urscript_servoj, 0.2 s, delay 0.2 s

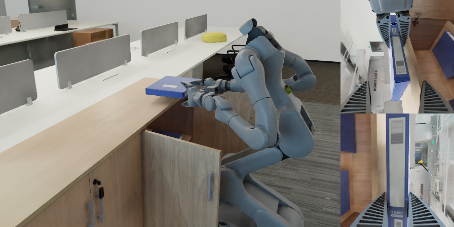R joints -116 -21 2 -155 -79 -18 7, 405 -253 476, 99 0 -16, 16 1 99, 44. L joints 87 31 24 -151 82 -3 -22, 373 -88 495, 73 -67 -13, -9 10 -99, 109. Camera -249 1665 1056, 35 -87 -34, -93 -37 0
servoj([-2.0233, -0.3732, 0.0341, -2.7122, -1.3821, -0.3188, 0.1234]) # right
rq_move(162) # right
servoj([1.5103, 0.5377, 0.4144, -2.6350, 1.4278, -0.0569, -0.3906]) # left
rq_move(23) # left

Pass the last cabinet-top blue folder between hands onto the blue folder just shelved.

servoj([-2.4189, -0.3437, 0.1577, -2.7518, -1.2948, -0.2579, -0.1940]) # right
rq_move(255) # right
servoj([1.8545, 0.7178, 0.0905, -2.7773, 1.2755, -0.0509, -0.2288]) # left
rq_move(0) # left
